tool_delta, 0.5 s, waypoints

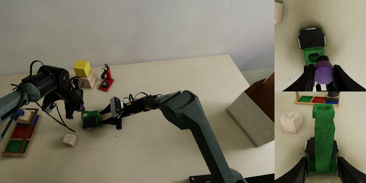R -164 683 323, -93 34 -15, -16 0 99, 43. L -238 572 323, 3 99 11, -2 -11 99, 27. Camera 723, 0 82 57, 100 0 0

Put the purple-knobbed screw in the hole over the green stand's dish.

R499502511498499500501 L500500500500500500488
